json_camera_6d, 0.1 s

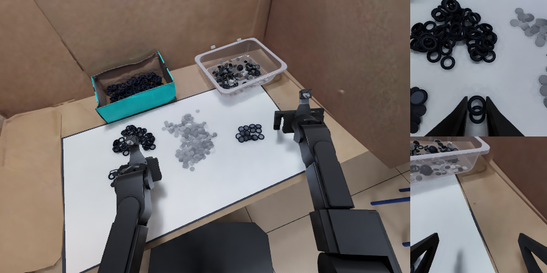R 304 -83 637, 10 -47 88, 99 -5 -14, 99. L -190 90 590, -15 -13 98, 97 -21 12, 23. Base. Camera 590, 0 -50 -87
{"right": {"position": [0.304, -0.083, 0.637], "rotation": [-0.109, -0.881, -0.460, 0.989, -0.048, -0.142], "gripper": 0.099}, "left": {"position": [-0.190, 0.090, 0.590], "rotation": [-0.192, -0.968, -0.161, 0.970, -0.212, 0.116], "gripper": 0.023}, "base": [0.000, 0.000, 0.000]}

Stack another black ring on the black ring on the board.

{"right": {"position": [0.304, -0.083, 0.637], "rotation": [-0.109, -0.881, -0.461, 0.989, -0.048, -0.142], "gripper": 0.099}, "left": {"position": [-0.187, 0.093, 0.590], "rotation": [-0.190, -0.970, -0.154, 0.972, -0.207, 0.110], "gripper": 0.018}, "base": [0.000, 0.000, 0.000]}
